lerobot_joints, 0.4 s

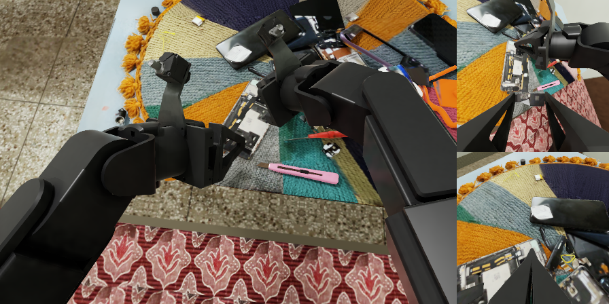R joints -43 9 23 -28 -7 36 19, 613 -130 23, 52 48 -71, 67 -74 -1, 0. L joints 22 2 -30 72 39 4 -48, 485 -71 85, 43 -63 -65, -37 -78 50, 48. Camera 331 -86 452, 35 2 -94, 3 -100 -1
{"right_j1.pos": -43.3, "right_j2.pos": 8.9, "right_j3.pos": 22.8, "right_j4.pos": -27.8, "right_j5.pos": -7.3, "right_j6.pos": 36.3, "right_j7.pos": 18.8, "right_grip.pos": 0, "left_j1.pos": 21.6, "left_j2.pos": 2.4, "left_j3.pos": -29.5, "left_j4.pos": 71.6, "left_j5.pos": 38.7, "left_j6.pos": 3.6, "left_j7.pos": -48.2, "left_grip.pos": 48}

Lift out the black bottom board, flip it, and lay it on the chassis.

{"right_j1.pos": -29.5, "right_j2.pos": 14.8, "right_j3.pos": 15.1, "right_j4.pos": -51.8, "right_j5.pos": -17.1, "right_j6.pos": 40.6, "right_j7.pos": 21.1, "right_grip.pos": 0, "left_j1.pos": 23.8, "left_j2.pos": 1.7, "left_j3.pos": -20.5, "left_j4.pos": 67.9, "left_j5.pos": 59.6, "left_j6.pos": 2.8, "left_j7.pos": -56.3, "left_grip.pos": 45}
